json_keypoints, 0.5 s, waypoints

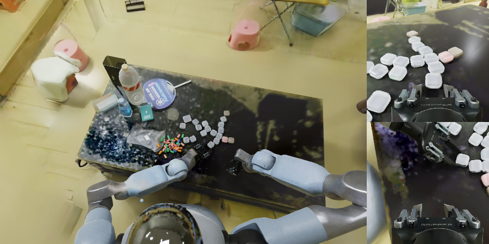R 334 -271 81, 17 30 -94, 87 -50 0, 44. L 468 -183 10, 56 -60 -57, -73 -68 0, 44. Camera 71 -37 1253, 41 -1 -91, -3 -100 -1
{"right": {"points": [313.5, -306.8, 193.8, 306.1, -255.0, 81.2, 361.9, -287.1, 81.1]}, "left": {"points": [401.5, -111.1, 78.4, 444.7, -205.1, 9.7, 491.8, -161.6, 9.8]}}

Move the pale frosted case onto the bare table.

{"right": {"points": [313.4, -307.0, 193.8, 306.3, -255.2, 81.2, 361.5, -286.9, 81.1]}, "left": {"points": [401.5, -112.3, 78.4, 446.1, -205.1, 9.9, 490.0, -164.8, 10.0]}}
